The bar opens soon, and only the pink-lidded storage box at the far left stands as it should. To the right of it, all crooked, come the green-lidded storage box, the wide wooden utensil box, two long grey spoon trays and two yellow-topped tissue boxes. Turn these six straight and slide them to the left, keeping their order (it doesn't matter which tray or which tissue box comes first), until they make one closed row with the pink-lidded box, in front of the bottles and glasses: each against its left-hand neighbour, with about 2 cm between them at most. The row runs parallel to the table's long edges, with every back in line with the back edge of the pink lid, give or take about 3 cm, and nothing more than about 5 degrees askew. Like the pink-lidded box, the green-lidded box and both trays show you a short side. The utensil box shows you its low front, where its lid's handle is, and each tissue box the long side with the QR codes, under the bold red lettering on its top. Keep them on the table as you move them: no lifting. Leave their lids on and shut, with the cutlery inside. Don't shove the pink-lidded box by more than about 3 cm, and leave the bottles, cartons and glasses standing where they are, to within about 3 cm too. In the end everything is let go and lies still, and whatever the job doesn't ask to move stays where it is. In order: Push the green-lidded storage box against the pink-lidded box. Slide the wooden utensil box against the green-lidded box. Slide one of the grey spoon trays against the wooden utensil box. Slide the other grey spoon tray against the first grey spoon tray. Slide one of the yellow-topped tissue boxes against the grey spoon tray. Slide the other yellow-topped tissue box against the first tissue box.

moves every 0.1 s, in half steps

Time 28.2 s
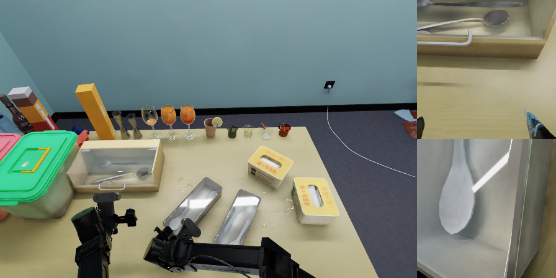C545 R463713332475573564562562453046 L416687346492559580600503508083

R538490559500500498500
R538488561
R540490561
R540490559502500500500
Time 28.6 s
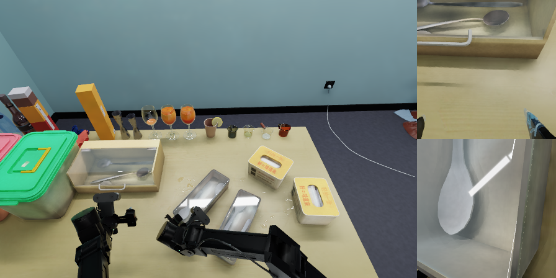C545 R471712343477574564563561452046 L416687346492559580600503508083

R535488554
R531488548502500498500
R522488535
R516490527
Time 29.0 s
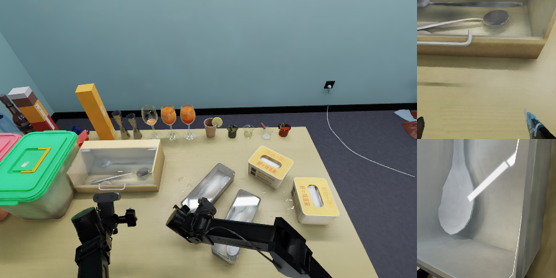C545 R477712352480574565563560451046 L416687346492559580600503508083

R494482498498494502500
R476474474496490504500
R474452464490476501500 L496500506503494490500
R481438457484462497500 L491502511503490480500
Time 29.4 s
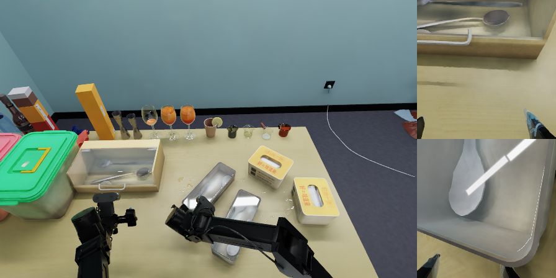C545 R475708349475576560567558454046 L416688346492560580600499510083

R496432466489458491500 L485504519504484472495
R508440472495456486500 L480498525506480468495
R521460479499456478506 L478494527508478466488
R525470482504458474506 L476494527508476464490
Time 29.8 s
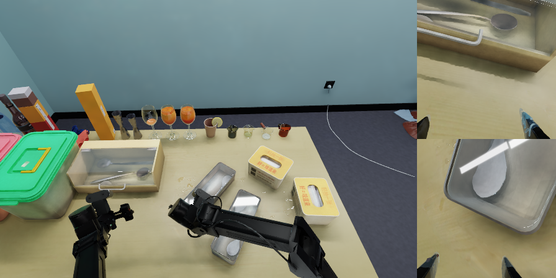C545 R477698345470580551582549471050 L413690350495560580595479522072

R531478488508460474506 L478496525508476464486
R535486490510460473500 L478498525508478464491
R538492496510460473500 L478496527508478464486
R540492501510460475500 L476496527508478464490
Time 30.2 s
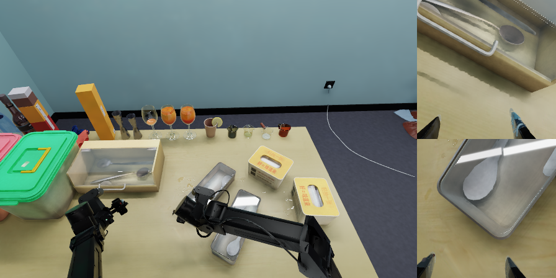C545 R484697344473583549594535493054 L410691354497559581584458534055

R540494505512460475500 L478496527508478464486
R538494506512460475500 L478498525508478464491
R536494508512460475506 L478496525508478464486
R535494510512460475506 L476496527506478464490
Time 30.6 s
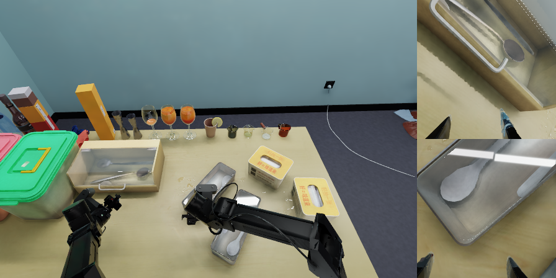C545 R493697346477584549597517516058 L406692357499557582567439544038

R533494512511460477505 L476496527506478464490
R531496514511460477500 L476498525506478464495
R529496518511460477500 L476498525508476464500
R527496518510460477500 L476498525508476464500
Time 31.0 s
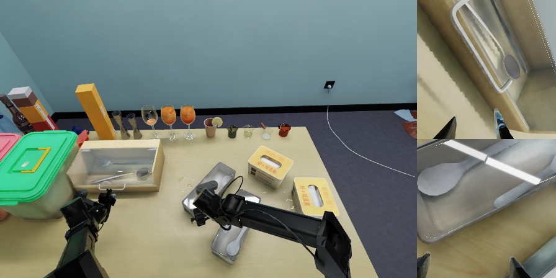C545 R500697350480584550592500538061 L402694361500556583544426550031

R523498517510458477500 L476496525508478466500
R521502517507458478500 L476496525506478464500
R517504519507460480500 L478496525506480466500
R511504517505466482500 L481498521506482472500
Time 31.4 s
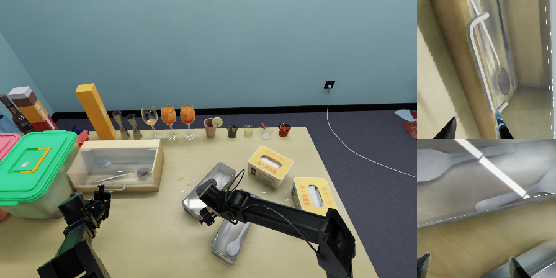C545 R506699354482585550581484557061 L399695365501554584520418553031

R507502514505470486500 L483496517505486478500
R500502504502480494500 L487494511505490486500
R498502504502484496500 L489494509505492490500
R498504504502484496500 L489494511505492490500
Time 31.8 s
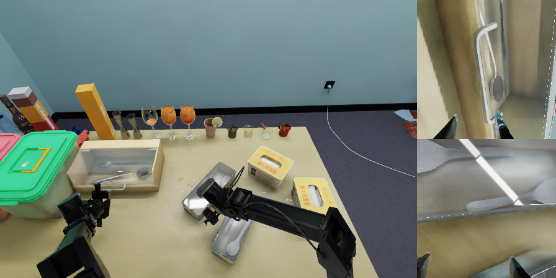C545 R507699355483585550572477565061 L398695366501553585509415553031

R499504508502482494500 L487496511505492488500
R499506508502482494500 L487496513505492486500
R499506510502482494500 L487496511505492486500
R498506504500488496500 L491494509503494492500
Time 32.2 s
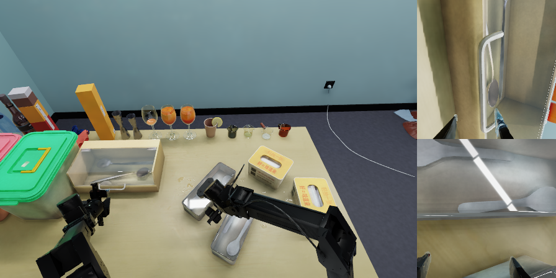C545 R509700358483585551566472569061 L396696368501552585500415552031

R494504500498492500500 L494492506
R492504496 L494494504
R492502496 L496496504
R492502496 L496496504
